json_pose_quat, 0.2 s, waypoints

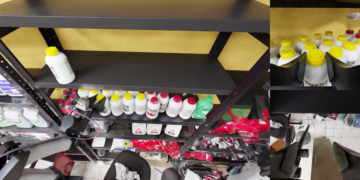R 275 -563 195, 46 1 -89, 1 -100 -1, 87. L 376 225 171, 87 -35 36, -37 -93 0, 47. Camera -49 9 703, 68 3 -74, 5 -100 0
{"right": {"position": [0.275, -0.563, 0.195], "rotation": [0.005, -0.972, -0.003, -0.236], "gripper": 0.087}, "left": {"position": [0.376, 0.225, 0.171], "rotation": [0.155, 0.556, -0.109, 0.809], "gripper": 0.047}}

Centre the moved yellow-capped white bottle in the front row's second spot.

{"left": {"position": [0.388, 0.240, 0.170], "rotation": [0.064, 0.575, -0.049, 0.814], "gripper": 0.004}}
